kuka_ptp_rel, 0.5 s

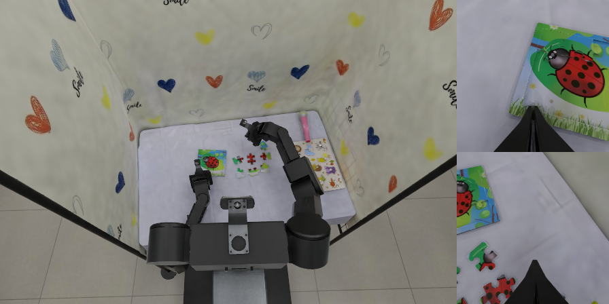R joints -46 14 30 -63 -31 46 59, 577 -78 109, 36 50 -79, 89 -44 12, 0. L joints 2 -6 -22 100 1 33 -56, 427 158 17, 71 9 -69, 16 -99 2, 3. Camera -158 18 1271, 49 0 -87, -4 -100 -2

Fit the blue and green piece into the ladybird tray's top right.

R: PTP_REL {A1 4.59, A2 -3.32, A3 -23.15, A4 3.69, A5 10.78, A6 7.26, A7 11.71}
L: PTP_REL {A1 -0.02, A2 -0.09, A3 0.07, A4 0.03, A5 0.10, A6 -0.05, A7 0.02}
L: GRIP(2.5)
